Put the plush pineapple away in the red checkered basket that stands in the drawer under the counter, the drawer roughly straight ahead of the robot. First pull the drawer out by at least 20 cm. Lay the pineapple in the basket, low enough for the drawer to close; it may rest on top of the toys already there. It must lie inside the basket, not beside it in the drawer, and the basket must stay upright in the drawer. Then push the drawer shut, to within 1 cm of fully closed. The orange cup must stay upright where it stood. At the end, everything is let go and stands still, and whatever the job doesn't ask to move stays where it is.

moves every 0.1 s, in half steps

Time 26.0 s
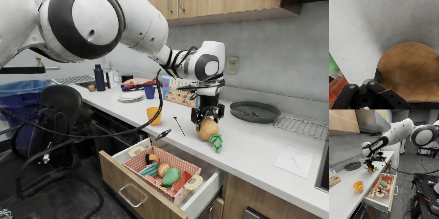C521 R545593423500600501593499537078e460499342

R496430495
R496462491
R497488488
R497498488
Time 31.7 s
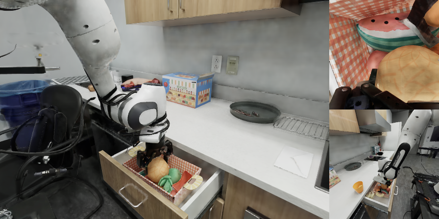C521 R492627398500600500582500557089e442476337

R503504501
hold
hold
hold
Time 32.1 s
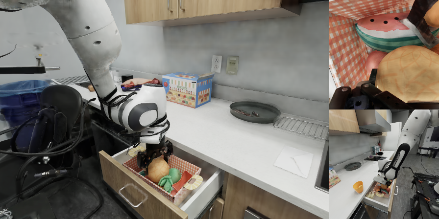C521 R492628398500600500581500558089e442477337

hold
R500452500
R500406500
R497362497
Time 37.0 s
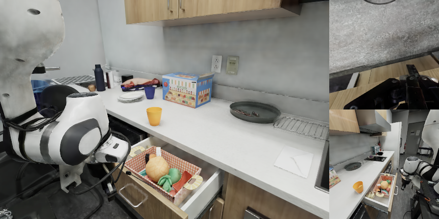C521 R458623361506600505447499585000e431459318

R517592519502456495500
R522572519502464495500
R520566515502470495500
R523558516502474495500
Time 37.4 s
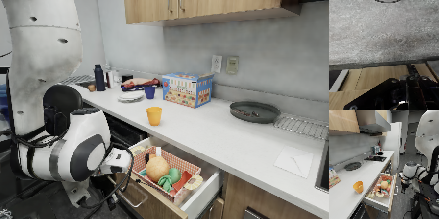C521 R457634361506600505433500574000e435468331

R523540516505480496500
R522524514503488497500
R528512523503492497500
R536504532503494497500
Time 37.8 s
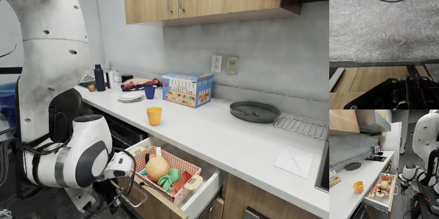C521 R458638363506600506429500570000e437472335

R543502538505496496500
R545502537
R557504549503498497500
R569506561505496496500
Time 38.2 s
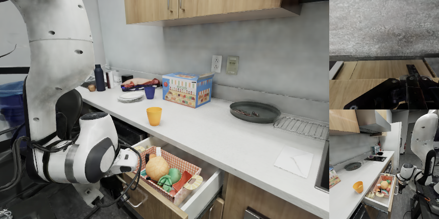C521 R463637368507599508429500570000e438473335

R575508570506496493500
R582508577508498492500
R595506591509498490500
R602504597510498489500
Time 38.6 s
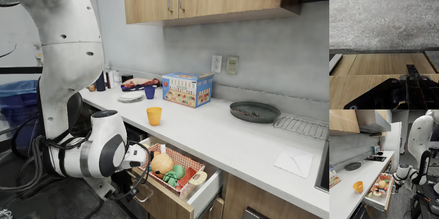C521 R470638375509599510428500570000e441475336

R606504600510498489500
R606504600510498489500
R602504597510498489500
R601504595510498489500
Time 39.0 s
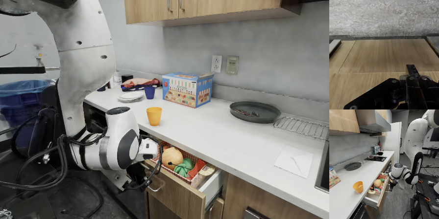C521 R481638386514598514429500570000e445478338

R599504594510498489500
R598504592511498491500
R598504592511498491500
R598506592509496491500
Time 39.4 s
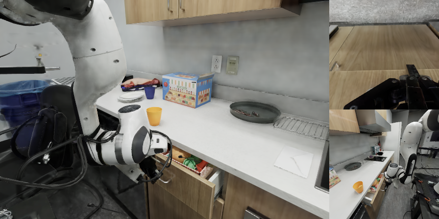C521 R491638397517597518429500570000e448483339

R594506589509496490500
R578506572508498492500
R570504565508498492500
R562504556506498493500
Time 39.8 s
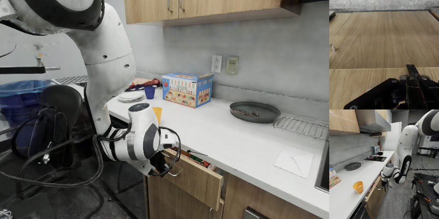C521 R499638405520596521428500570000e451487341

R556504547504498494500
R550504543504498494500
R547504541505498496500
R543504538
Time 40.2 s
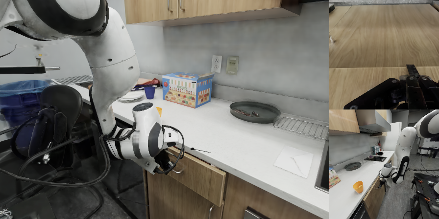C521 R503638409522595523428500570000e453489342

R541504534
R539502533
R539502533503498497500
R536502532505498496500
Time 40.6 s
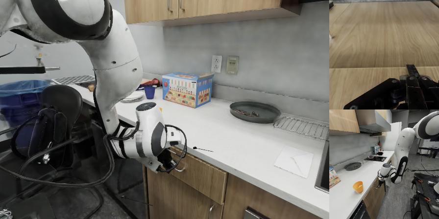C521 R505639412522595523428500570000e454491342

R532502527503498497500
R528502523
R524502520
R523500516
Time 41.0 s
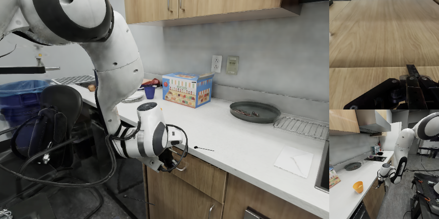C521 R506639413523595523428500570000e455492342

R523500516
R520500515
R516500512
R512500508
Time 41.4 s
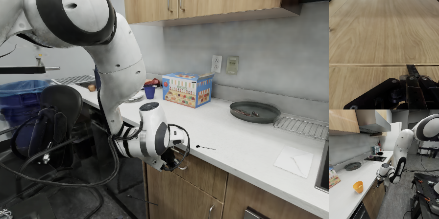C521 R509639415523594524428500569000e456493342

R505500502
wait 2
R500496500
R500496500
R500496500
R500496500
R500496500
R500496500
R500496500
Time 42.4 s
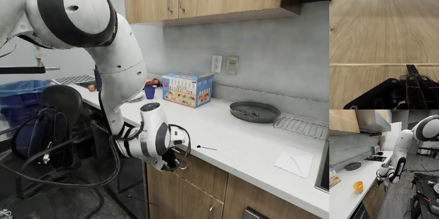C521 R509639415523594524428500569000e456493342

R479466478502500499540
R459436457502500499540
R437406436502500499540
R416384419502500499540
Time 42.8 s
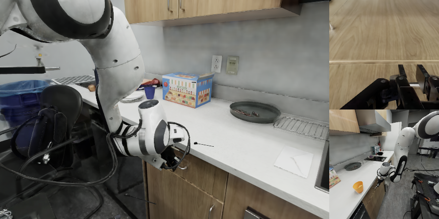C521 R508634413524594525427500569026e454489340

R421404426500500500540
R429436433497502503540
R443468446497502503540
R456490456497502503540
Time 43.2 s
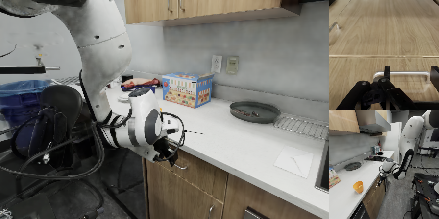C521 R503624408525593526427500568062e448479336

R461498462497502503531
R466500469497502503522
R469498474499502503513
R476496480
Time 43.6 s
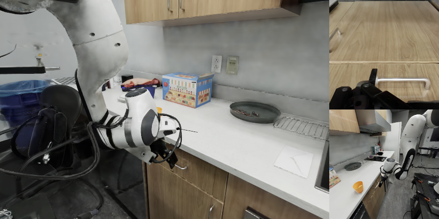C521 R501624406524594525427500569089e447478335

R485498485
R494498492
hold
R503502503
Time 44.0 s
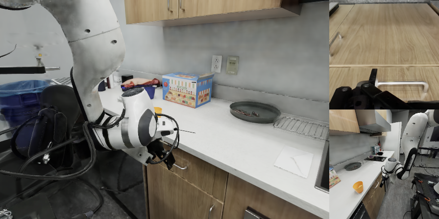C521 R498623404523594524428500569089e446476334

R504504505
R504504505
R504504505
R504504505
R504504505
R504504505
R504504505
R504504505
R503504503
R503504503
R501504502
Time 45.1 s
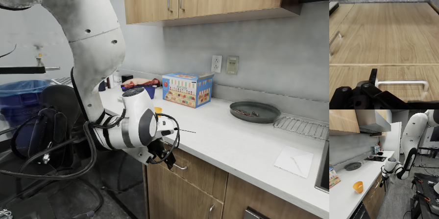C521 R499623404524594525428500569089e446476335

R501504502
hold
hold
hold
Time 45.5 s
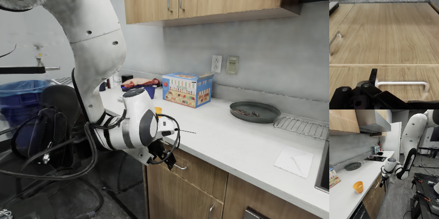C521 R499624404524594524428500569089e446477335

hold
hold
hold
hold
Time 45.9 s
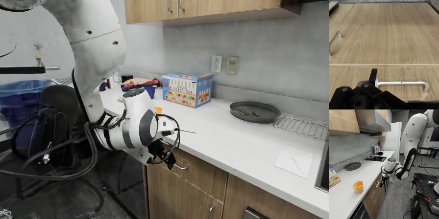C521 R499624404524594524428500569089e446477335

done
